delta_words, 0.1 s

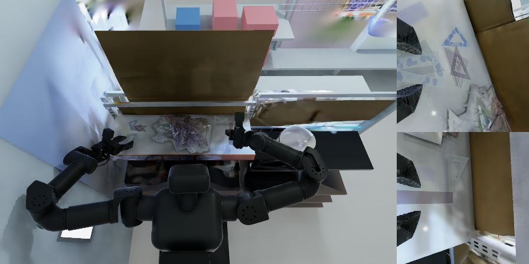R 207 1090 605, 4 80 61, 100 1 -7, 39. L -425 1130 568, 37 65 66, 87 0 -49, 49. Camera 1161, 0 88 48, 100 0 0

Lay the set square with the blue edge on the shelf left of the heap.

R right 0 tipaway 0 open 1 L left 9 down 8 near 2 tipaway 0 close 7
